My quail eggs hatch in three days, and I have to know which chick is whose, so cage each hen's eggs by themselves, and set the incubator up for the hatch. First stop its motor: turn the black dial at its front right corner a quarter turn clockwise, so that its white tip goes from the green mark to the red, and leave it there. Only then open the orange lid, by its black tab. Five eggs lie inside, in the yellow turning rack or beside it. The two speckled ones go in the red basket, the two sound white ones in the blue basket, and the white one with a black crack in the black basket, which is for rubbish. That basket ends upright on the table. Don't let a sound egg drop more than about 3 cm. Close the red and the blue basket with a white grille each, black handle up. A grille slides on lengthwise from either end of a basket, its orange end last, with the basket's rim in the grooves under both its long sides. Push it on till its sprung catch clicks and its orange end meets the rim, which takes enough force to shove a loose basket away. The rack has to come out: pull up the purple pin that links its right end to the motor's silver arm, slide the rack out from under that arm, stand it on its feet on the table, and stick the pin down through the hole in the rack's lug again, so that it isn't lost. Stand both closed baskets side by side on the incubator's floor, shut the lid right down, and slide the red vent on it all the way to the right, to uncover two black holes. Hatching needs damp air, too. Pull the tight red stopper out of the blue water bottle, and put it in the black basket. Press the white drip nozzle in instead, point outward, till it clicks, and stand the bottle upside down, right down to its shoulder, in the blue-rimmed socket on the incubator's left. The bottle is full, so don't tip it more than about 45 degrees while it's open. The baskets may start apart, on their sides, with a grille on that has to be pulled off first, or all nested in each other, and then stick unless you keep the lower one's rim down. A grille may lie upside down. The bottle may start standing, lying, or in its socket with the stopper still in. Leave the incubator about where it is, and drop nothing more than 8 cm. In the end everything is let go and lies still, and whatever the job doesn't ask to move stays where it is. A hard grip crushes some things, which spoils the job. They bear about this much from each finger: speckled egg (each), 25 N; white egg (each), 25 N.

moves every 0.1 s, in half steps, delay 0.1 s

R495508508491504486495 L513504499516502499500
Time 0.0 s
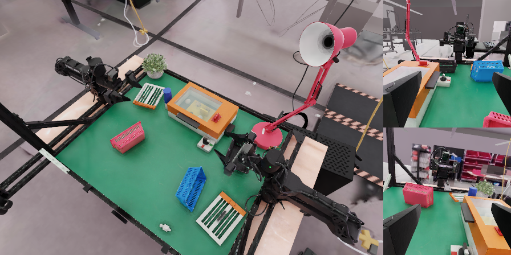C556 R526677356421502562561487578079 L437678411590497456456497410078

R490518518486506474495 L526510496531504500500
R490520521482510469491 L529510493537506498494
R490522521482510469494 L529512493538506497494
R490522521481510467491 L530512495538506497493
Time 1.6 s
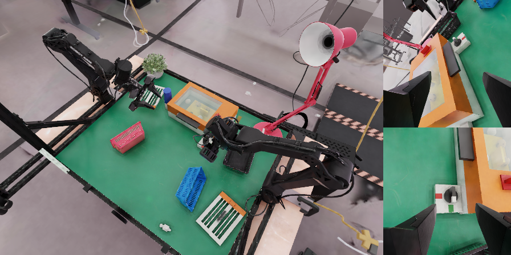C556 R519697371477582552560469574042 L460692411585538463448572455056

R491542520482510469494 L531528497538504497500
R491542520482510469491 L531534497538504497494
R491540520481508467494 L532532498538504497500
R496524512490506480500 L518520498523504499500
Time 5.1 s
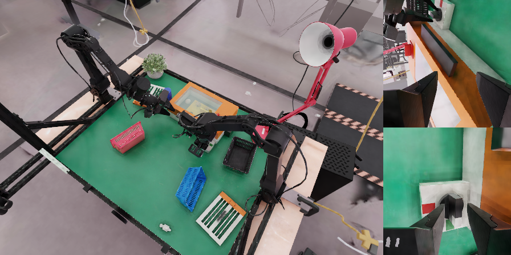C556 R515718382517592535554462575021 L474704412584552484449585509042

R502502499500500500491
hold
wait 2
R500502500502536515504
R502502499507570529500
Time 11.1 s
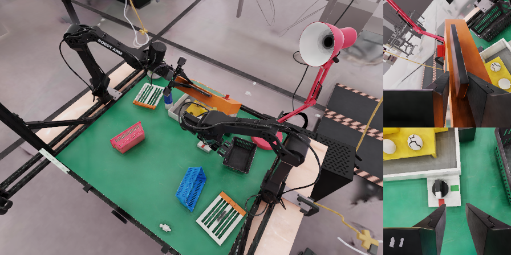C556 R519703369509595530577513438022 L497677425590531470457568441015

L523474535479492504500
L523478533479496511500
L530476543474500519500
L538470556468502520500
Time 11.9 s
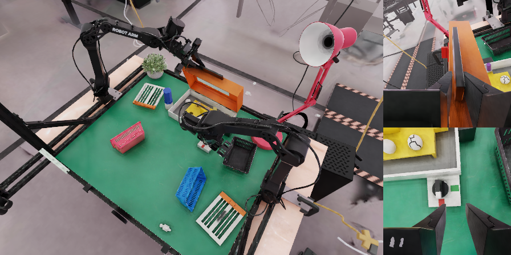C556 R519703369509595530577513437022 L510668443584538461449530420011

L539498558467500523500
L536502553469502522500
L532504546473502517500
L524504534480500513500
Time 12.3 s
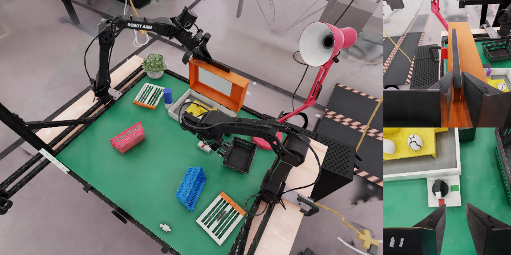C556 R519703369509595530577513437022 L517667453578541452446504416011

L520504528483500511500
L517504523488500510500
L513506520489502509500
L511506517490502506500
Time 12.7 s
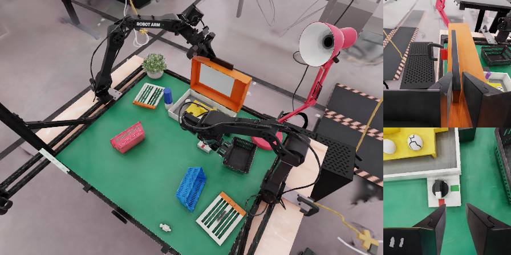C556 R519703369509595530577513437022 L521668459575541448447490416011

L509504514492500505500
L508504509493500504500
L507502507495500503500
L506502506495500503500
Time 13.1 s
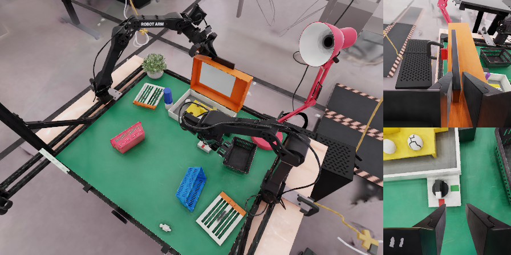C556 R519703369509595530577513437022 L523669461573541446447484417011

L504502507495500503500
L504504507493500504500
L503502505495502503500
L502500503
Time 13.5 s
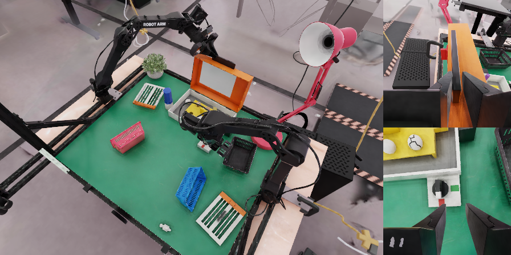C556 R519703370509595530577513437022 L524670463572541444448480417011

hold
hold
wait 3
L480492517500500500505
L460482535500500500505
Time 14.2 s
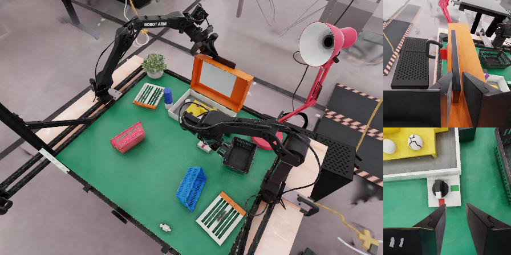C556 R519703370509595530577513437022 L524670463572541444448479418011

L442472525505508497507
L436464503511516491500
L438482473515524486500
L442502457517526482500
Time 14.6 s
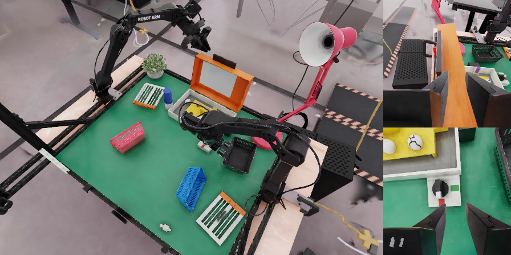C556 R519703370509595530577513437022 L513664466569540440440485421018

L466510469511516488500
L465512470510518489500
L455518462512522485500
L465514470510518486500
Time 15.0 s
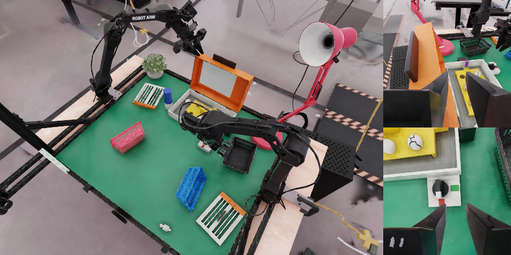C556 R519703370509595530577513437022 L504666459564539434429497430019

L465518468510518486500
L455518462514522484500
L464516469510518486500
L464516469510518486500
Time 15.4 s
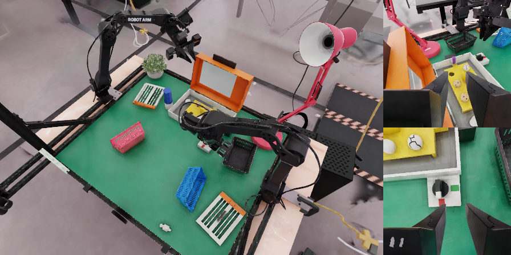C556 R519703370509595530577513437022 L496669453558538428419511442019

L455520462511522484500
L464518469509518487500
L464518469509518485500
L455520462510522482500
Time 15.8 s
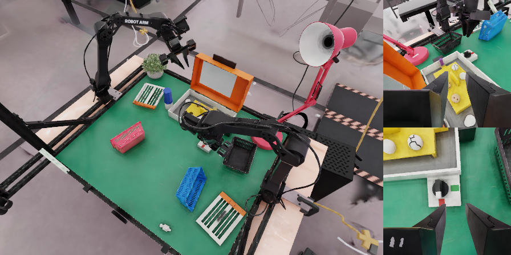C556 R519703370509595530577513437022 L490672447552538423415522453019

L464518469508518486500
L464516469508518486500
L455520460508522483500
L464518469506518484500
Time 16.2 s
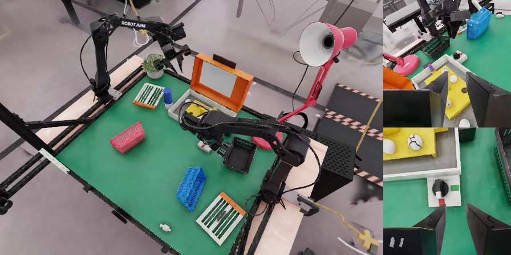C556 R519703370509595530577513437022 L483675441546537419412532464019

L462518467506518484500
L455520462507520481500
L462516467506518484500
L464516469505518482500
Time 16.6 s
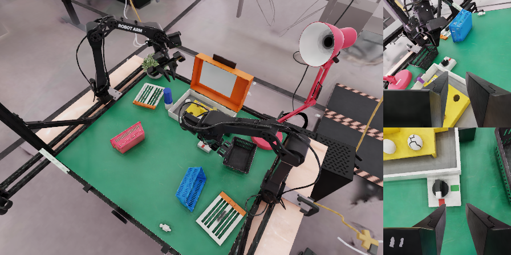C556 R519703370509595530577513437022 L474679433537535414414548482019

L454518461504522481500
L461518468504518483500
L461516468504518483505
L454520461504520481505
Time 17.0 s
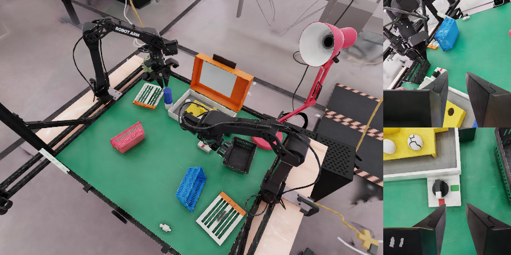C556 R519703370509595530577513437022 L466682426530534411418557494019

L462518467504518483500
L462518467504518483500
L454518461503520479500
L461516468503518482500
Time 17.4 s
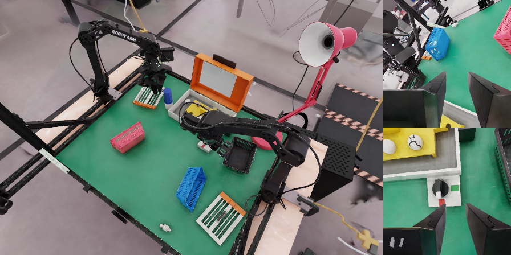C556 R519703370509595530577513437022 L459686419522533408426567506023

L462516470502516480500
L454520461500520478500
L459518465501518483500
L462516467500518481500
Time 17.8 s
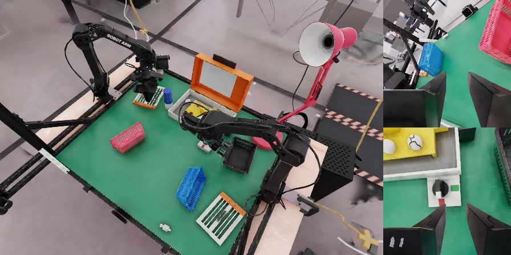C556 R519703370509595530577513437022 L451689412514531406439577516023

L454522461500520478500
L462520467501516483500
L465520470501516483500
L464522469499516484500
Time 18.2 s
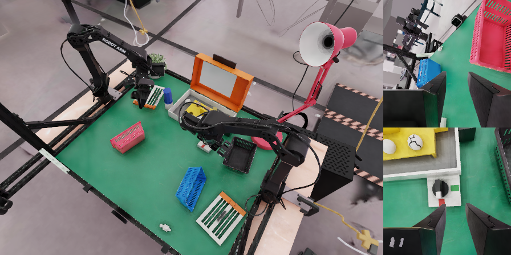C556 R519703370509595530577513437022 L444692405507530405452584523023

L462524467499516484500
L478514481499510487500
L484516486500508493500
L486520490500506496500
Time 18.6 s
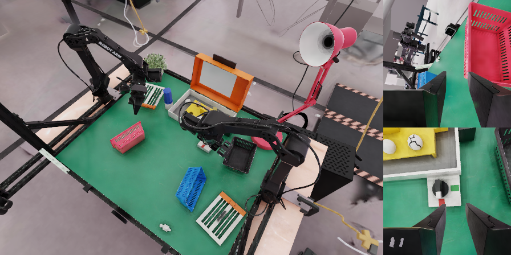C556 R519703370509595530577513437022 L438696400501529404462589526023

L486522490500506496500
L490518492500504496500
L491514494500502496500
L492510495501502497500
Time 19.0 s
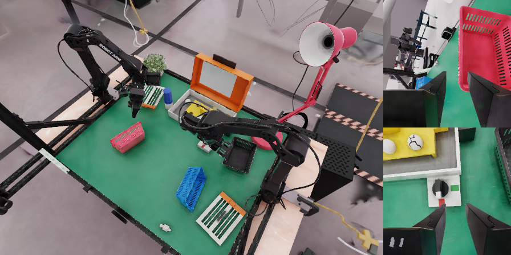C556 R519703370509595530577513437022 L436699398498529404466590528023

L494508494501502497500
L497508495
L493510497499502498500
L495508496
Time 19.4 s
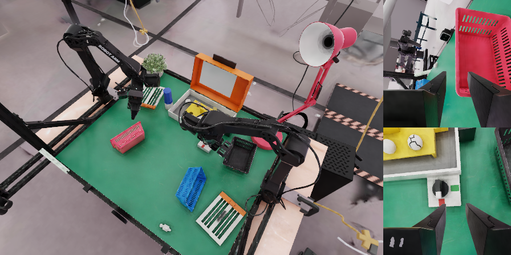C556 R519703370509595530577513437022 L435700396498529404468591528023

L496508498501502497500
L499504498
hold
hold
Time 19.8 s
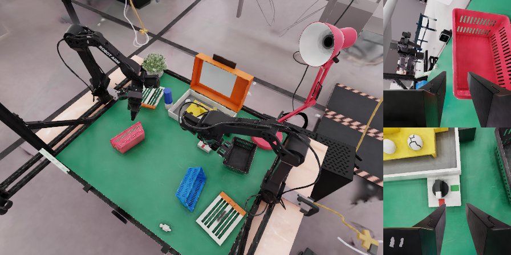C556 R519703370509595530577513437022 L434701396497528404470591528023

hold
hold
L498506485
L499510472501500502500
L498510471
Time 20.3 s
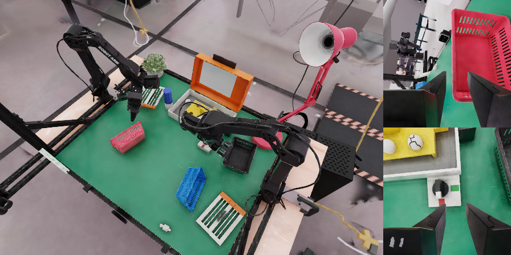C556 R519703370509595530577513437022 L434702394497529404470591528023

L499506479
L498506482
L498506485
L497504488
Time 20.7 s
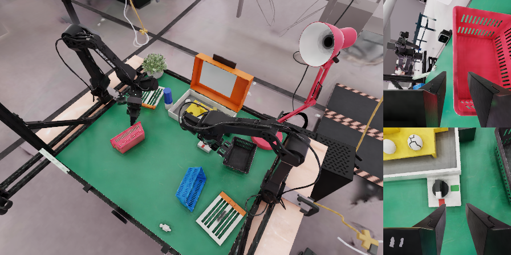C556 R519703370509595530577513437022 L434704390497529404469591528023

L498502489
L498504489
L498506489
L499504491498502501500
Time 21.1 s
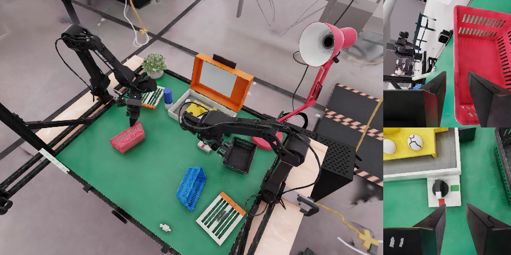C556 R519703370509595530577513437022 L434704388497529404469591528023

L498504494
L500502496500500500477
L499500498500500500477
L497500499500500500488
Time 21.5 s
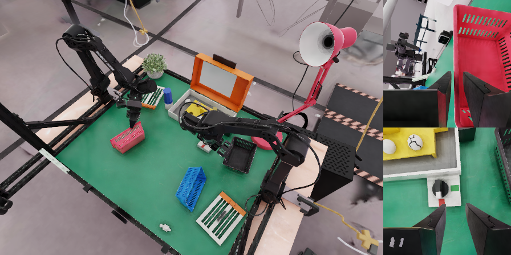C556 R519703370509595530577513437022 L434705386496528404470591528009

hold
hold
hold
hold
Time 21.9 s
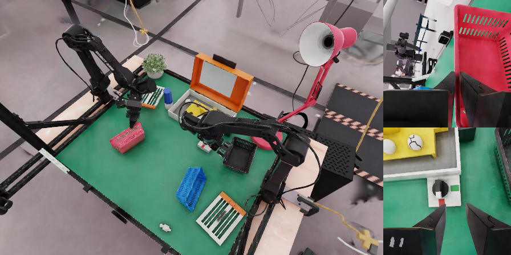C556 R519703370509595530577513437022 L433705386496528404469591528005

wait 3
R497478481508496505500 L505466497503498505496
R494454464515492509500 L511432491504496510496
R487458446524488516500 L527444476508488521496
R487478439526488519500 L539474464514484529496
R486492433526488522500 L547492458516482533496
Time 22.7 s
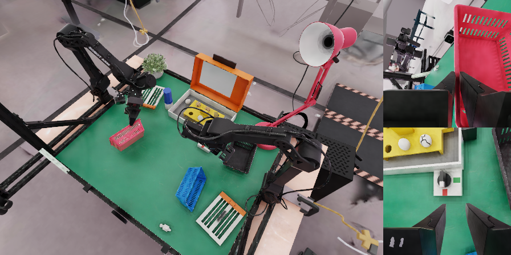C556 R518697362500591542579526445022 L437696383498533405459586530005

R484492434525486524500 L548498460516482533496
R485494436522486527500 L546502461516482533496
R485494436519486530500 L548500460516482533496
R485492436518488531500 L545504459516482533496
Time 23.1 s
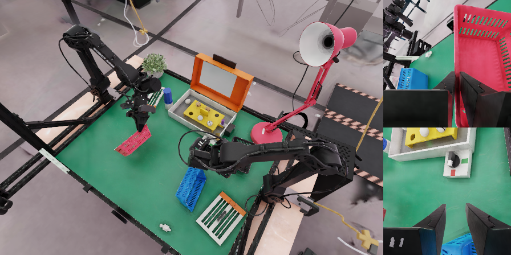C556 R515696351483582555578545457022 L445696377501542409439572533005

R485492436516488533500 L545506459514482534496
R486494438511488533500 L545506459514480534496
R486494438508486535500 L548508460516482533496
R487494439505486535500 L546514461516482533496
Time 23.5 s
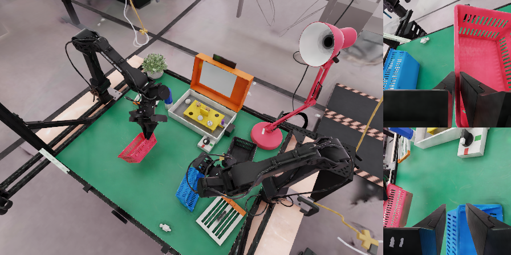C556 R512695337458567561567568471022 L454698368501554416418549530005

R487492442504486536500 L546514461516482533496
R486496440501486535505 L545518459514482534496
R487500439499486536505 L545518459514482534496
R488520448498488530500 L545520459516482533496
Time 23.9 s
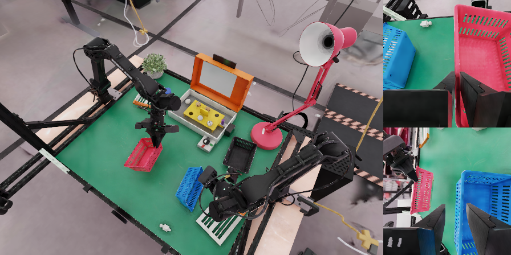C556 R509694325437553557551583479024 L462701361498563422406526523005

R491538456497490525500 L546522461516482533496
R495530477499494513500 L528512477510488520496
R499510491 L525510479508490516496
L525512477507490519496
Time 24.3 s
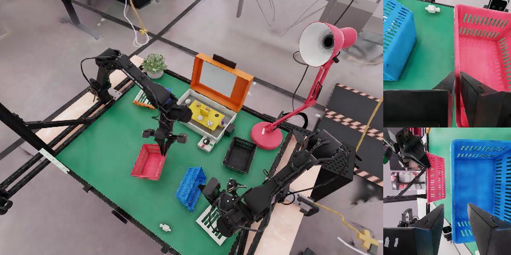C556 R507699318426544552539590480026 L469705354494569428401507515005

L527514476508490521496
L516508485506494513496
L513506487504494510496
L513504487504494510496
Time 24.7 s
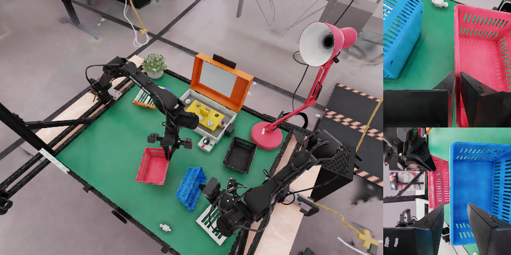C556 R507699318427544552540590481026 L473707351490572431401495509005

L513504487504494510496
L511504491504496507496
L509502492503496505496
L507504493502498506496
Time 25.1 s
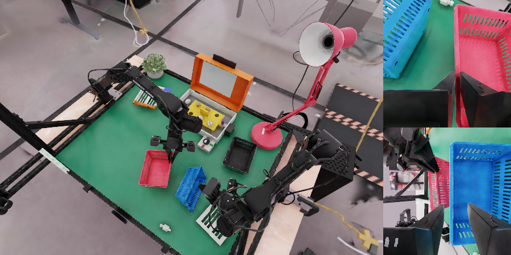C556 R507699318427544552540590481026 L475708349489573433401490505005

L508502495502498506496
L507504493502498506496
L507502493503496505496
L504502495
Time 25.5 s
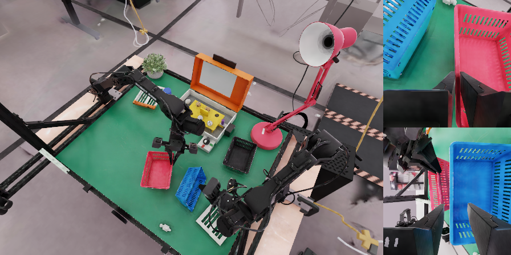C556 R507699318427544552540590481026 L476709347487574434401486503005

hold
hold
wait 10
L503512501498500501496
L503520501
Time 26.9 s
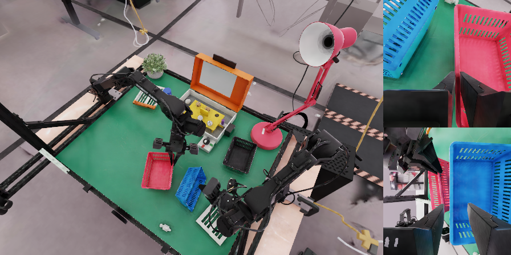C556 R507699318427544552540590481026 L477709347487574434401485502005

L500524500499500503496
L502520499
L502514499
L500510500
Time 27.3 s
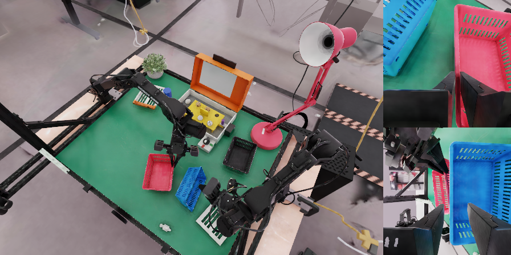C556 R507699318427544552540590481026 L477713347486574434401483502005

L499510498
L500512500
L500512500
L500510500
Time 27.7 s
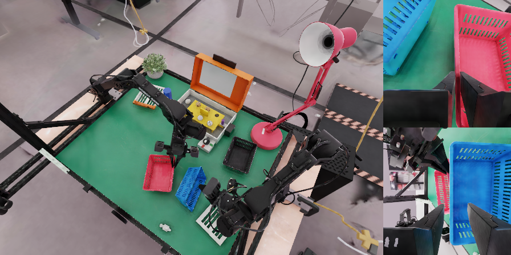C556 R507699318427544552540590481026 L477715347486574434401483502005

L500506500
L500504500498500501522
L500500500498500501522
L498502501500500500517
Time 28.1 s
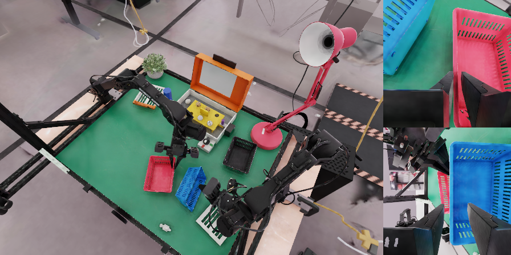C556 R507699318427544552540590481026 L477716347486573433401483502016

hold
hold
hold
hold
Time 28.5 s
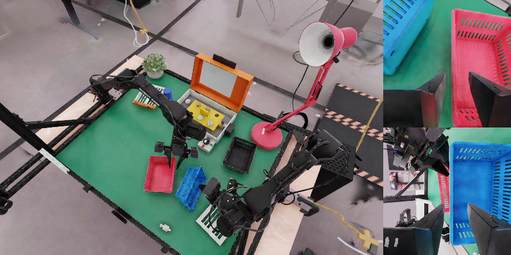C556 R507699318427544552540590481026 L477716347486573433401483502025

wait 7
R485504507
R474510514500502500500
R475510516
R481508512
R486508509
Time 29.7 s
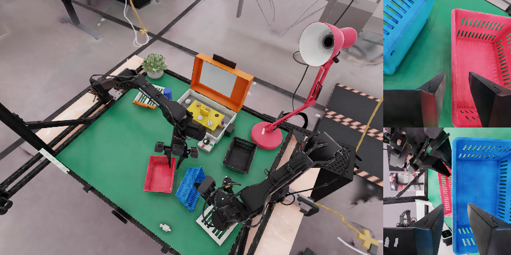C556 R503701320427544552540590480026 L477716347486573433401483502025

R489508509
R491508508
R492504505
R493504504
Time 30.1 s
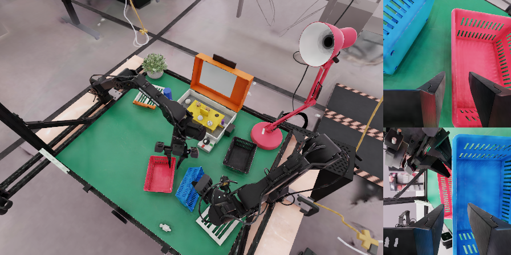C556 R501702322427544552540590480026 L477716347486573433401483502025

R493504507
R493506507
R495504503
R499504503499502498474
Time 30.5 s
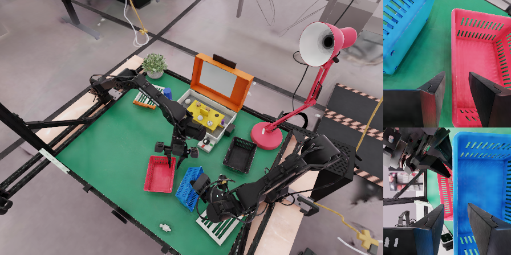C556 R499703323427544552540590480026 L477716347486573433401483502025

R500502500499502498474
R497500499500500500486
hold
hold
